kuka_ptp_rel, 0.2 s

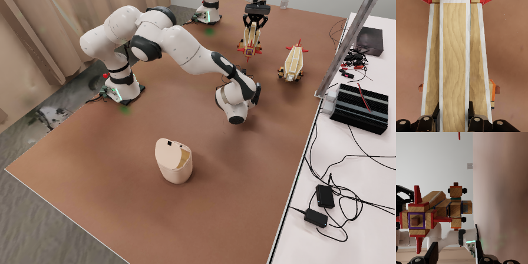R joints -10 59 20 -88 66 95 -51, 568 -191 116, -28 96 -3, 0 -3 -100, 48. L joints -53 31 12 -84 -8 112 34, 509 52 226, -3 -1 -100, -95 -31 3, 32. Camera 861 -1146 848, -33 52 -78, 87 50 -3

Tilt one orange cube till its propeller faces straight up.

R: PTP_REL {A1 2.59, A2 1.41, A3 0.88, A4 2.48, A5 -2.44, A6 -1.99, A7 3.30}
R: GRIP(48.5)
L: PTP_REL {A1 1.48, A2 -4.14, A3 -0.17, A4 -3.78, A5 1.14, A6 -0.25, A7 1.57}
L: GRIP(0.0)
